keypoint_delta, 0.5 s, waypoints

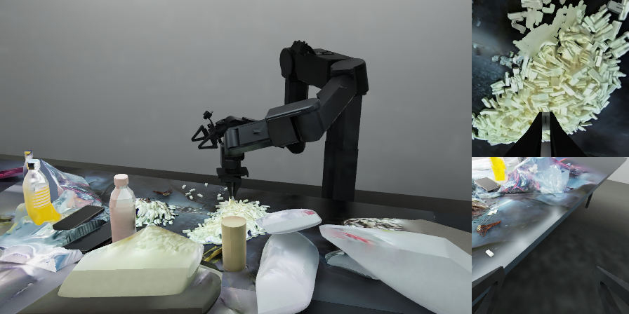R -161 685 2049, -87 39 -31, -34 -2 94, 99. L -12 720 1592, 0 100 0, 99 0 13, 8. Camera 811, 0 34 94, 100 0 0

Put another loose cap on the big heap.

R501501498 L504529461497500503507501498
